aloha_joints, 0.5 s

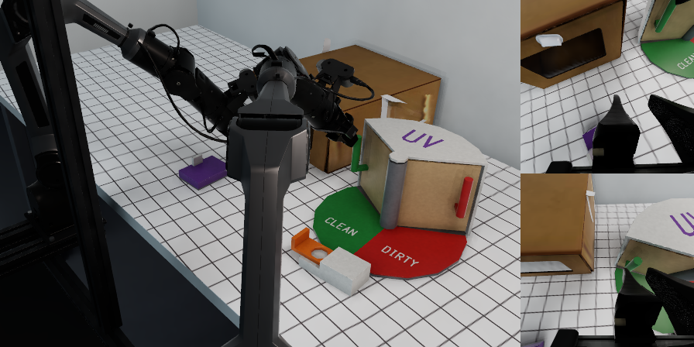R joints 50 130 -123 -38 62 65, 458 40 146, 68 -7 -73, -8 -100 3, 29. L joints -25 86 -43 19 13 -14, 350 184 106, 62 -14 -77, -37 -92 -13, 46. Camera -207 -587 626, 51 68 -53, 80 -60 0
[-0.433, 1.502, -0.747, 0.331, 0.223, -0.242, 0.46, 0.867, 2.271, -2.139, -0.671, 1.086, 1.131, 0.29]

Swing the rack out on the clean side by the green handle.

[-0.327, 1.569, -0.876, 0.909, 0.308, -0.831, 0.47, 0.867, 2.271, -2.139, -0.671, 1.086, 1.131, 0.30]
